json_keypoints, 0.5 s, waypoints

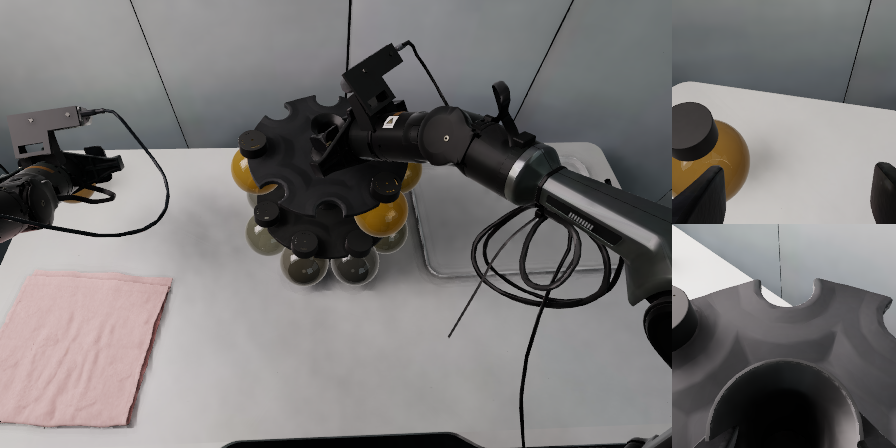R 439 5 251, 59 57 -56, 69 -72 0, 37. L 471 406 168, 82 17 -55, 21 -98 1, 63. Camera 1 16 687, 55 -3 -84, -3 -100 2
{"right": {"points": [367.9, -64.3, 318.3, 419.2, 25.3, 250.7, 459.0, -16.1, 250.5]}, "left": {"points": [372.8, 385.8, 233.5, 479.9, 365.8, 168.4, 462.6, 446.9, 167.8]}}

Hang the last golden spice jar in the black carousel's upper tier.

{"right": {"points": [367.9, -64.1, 318.4, 419.9, 24.7, 250.8, 458.1, -15.1, 250.5]}, "left": {"points": [401.8, 453.5, 199.7, 510.4, 448.4, 134.0, 481.8, 527.1, 133.9]}}
